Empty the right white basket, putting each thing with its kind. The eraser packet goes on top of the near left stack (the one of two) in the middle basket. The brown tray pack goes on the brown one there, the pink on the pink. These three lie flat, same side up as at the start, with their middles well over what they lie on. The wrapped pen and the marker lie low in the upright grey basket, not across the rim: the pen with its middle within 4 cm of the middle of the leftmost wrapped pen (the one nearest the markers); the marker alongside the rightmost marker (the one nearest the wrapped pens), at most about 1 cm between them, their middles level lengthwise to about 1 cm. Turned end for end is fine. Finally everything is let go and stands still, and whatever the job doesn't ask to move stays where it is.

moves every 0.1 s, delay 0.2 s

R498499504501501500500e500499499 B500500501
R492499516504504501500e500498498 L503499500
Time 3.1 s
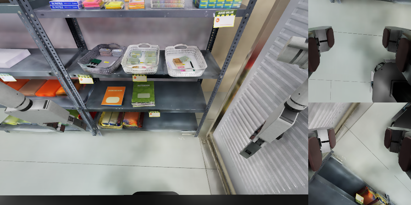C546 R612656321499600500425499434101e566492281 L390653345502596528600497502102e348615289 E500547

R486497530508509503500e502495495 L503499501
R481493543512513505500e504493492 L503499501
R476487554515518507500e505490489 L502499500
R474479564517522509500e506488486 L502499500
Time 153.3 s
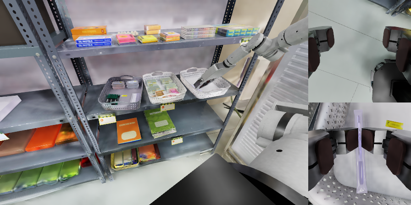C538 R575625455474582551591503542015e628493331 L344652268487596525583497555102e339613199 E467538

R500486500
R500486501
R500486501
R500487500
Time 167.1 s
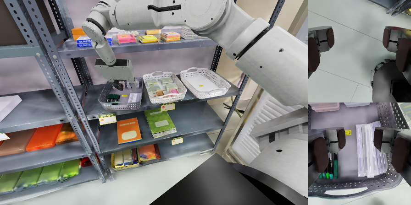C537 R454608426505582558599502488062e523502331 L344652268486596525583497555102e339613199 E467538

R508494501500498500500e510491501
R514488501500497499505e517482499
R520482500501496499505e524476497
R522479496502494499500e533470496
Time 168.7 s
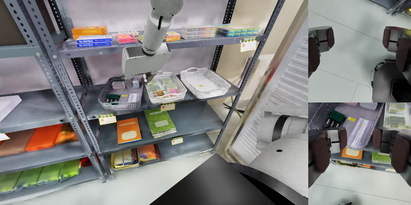C538 R475581393473575561592502538059e580470314 L344652268487596525583497555102e339613199 E467538

hold
hold
hold
hold
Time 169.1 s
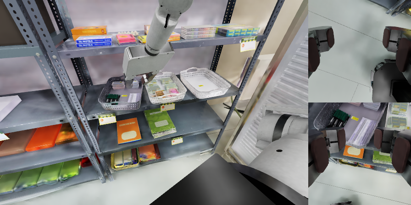C538 R474580391472575560592503540064e583470313 L344652268487596525583497555102e339613199 E467538

hold
hold
R500500500500500500506
R501500500500500500505
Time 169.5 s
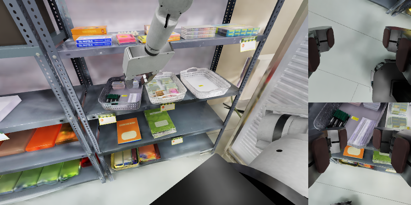C538 R474580391472575560592503540061e583470313 L344652268487596525583497555102e339613199 E467538

R500500500
hold
hold
hold
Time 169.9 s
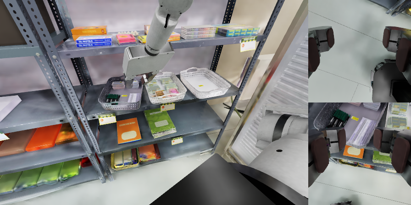C538 R474580391472575560592503540061e583470313 L344652268487596525583497555102e339613199 E467538

R500500500500500500505
R500500500500500500506
hold
hold
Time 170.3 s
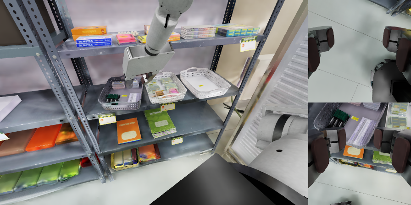C538 R474580391472575560592503540065e583470313 L344652268487596525583497555102e339613199 E467538

hold
hold
hold
R500500501500500500506
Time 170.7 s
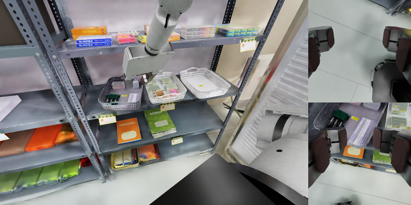C538 R474580391472575560592503540060e583470313 L344652268487596525583497555102e339613199 E467538

hold
hold
hold
hold
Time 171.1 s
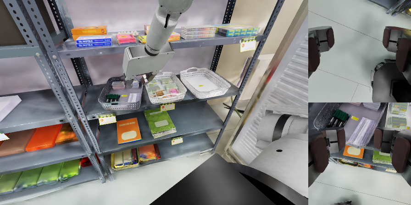C538 R474580391472575560592503540064e583470313 L344652268487596525583497555102e339613199 E467538

hold
R500500500500500500505
R500500500500500500505
hold
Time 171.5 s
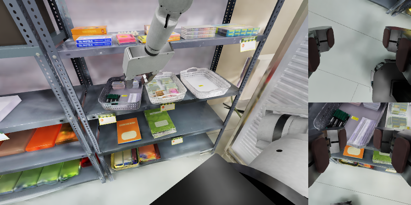C538 R474580391472575560592503540064e583470313 L344652268487596525583497555102e339613199 E467538

hold
hold
hold
hold
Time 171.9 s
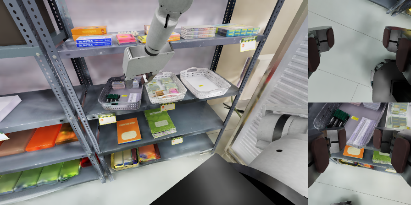C538 R474580391472575560592503540061e583470313 L344652268487596525583497555102e339613199 E467538

R500500500500500500506
hold
hold
hold
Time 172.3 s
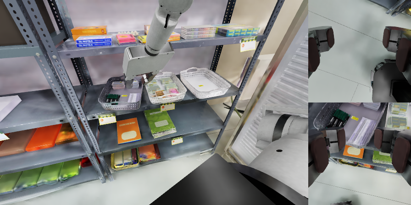C538 R474580391472575560592503540065e583470313 L344652268487596525583497555102e339613199 E467538

hold
hold
R500500500500500500505
R500500499501500500505
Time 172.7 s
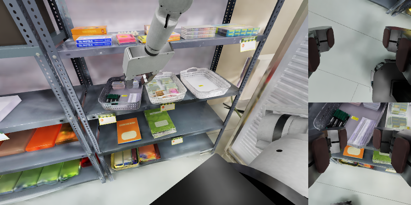C538 R474580391472575560592503540061e583470313 L344652268487596525583497555102e339613199 E467538

hold
hold
hold
hold
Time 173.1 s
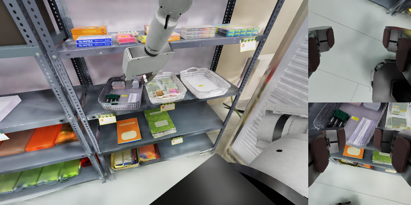C538 R474580391472574560591502541062e583469313 L344652268487596525583497555102e339613199 E467538

hold
R500500500500500500506
R500500500500500501505
hold
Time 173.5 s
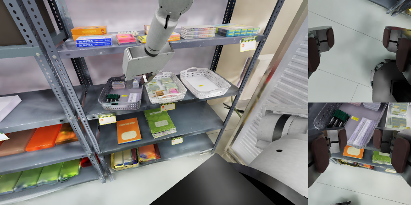C538 R474580391472574560591502540065e583469313 L344652268487596525583497555102e339613199 E467538

hold
hold
hold
hold
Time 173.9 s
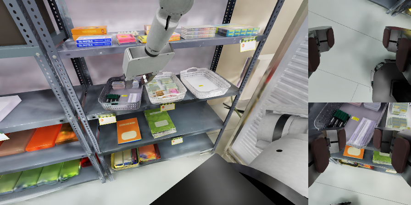C538 R474580391471574560591502541062e583469312 L344652268487596525583497555102e339613199 E467538

R500500500500500500505
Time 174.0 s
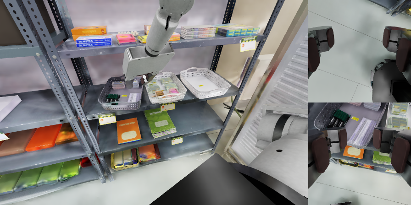C538 R474580391471574560591502541060e583469312 L344652268487596525583497555102e339613199 E467538

done
